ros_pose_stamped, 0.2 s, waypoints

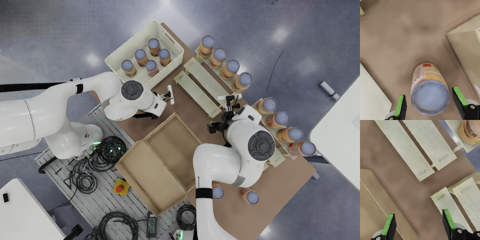R 516 -46 257, 16 24 -96, 84 -55 0, 75. L 365 229 91, 8 -4 -100, -41 -91 1, 76. Camera 323 12 1033, 10 9 -99, 72 -70 1
right_pose: {position: {x: 0.5155, y: -0.0455, z: 0.2568}, orientation: {x: -0.871, y: -0.470, z: -0.127, w: 0.068}}
right_gripper: {position: 0.0753}
left_pose: {position: {x: 0.3650, y: 0.2290, z: 0.0913}, orientation: {x: 0.977, y: -0.207, z: 0.043, w: 0.013}}
left_gripper: {position: 0.0764}

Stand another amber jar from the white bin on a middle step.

right_pose: {position: {x: 0.4875, y: 0.0079, z: 0.2315}, orientation: {x: -0.868, y: -0.474, z: -0.132, w: 0.070}}
right_gripper: {position: 0.0754}
left_pose: {position: {x: 0.3639, y: 0.2429, z: 0.1363}, orientation: {x: 0.979, y: -0.197, z: 0.045, w: 0.013}}
left_gripper: {position: 0.0760}
